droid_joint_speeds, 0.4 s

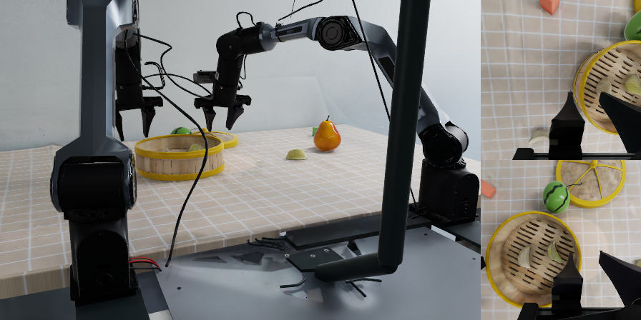R joints 34 129 -115 -14 60 36, 474 -39 99, 41 1 -91, 4 -100 0, 48. L joints -13 117 -100 0 61 -17, 461 180 98, 24 -6 -97, 4 -100 7, 49. Camera -547 330 293, 89 -37 -25, -39 -92 0

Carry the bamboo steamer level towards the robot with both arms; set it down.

[0.00, 0.04, 0.18, -0.03, -0.21, 0.06, 0.50, -0.10, 0.10, 0.05, 0.20, -0.09, -0.17, 0.50]
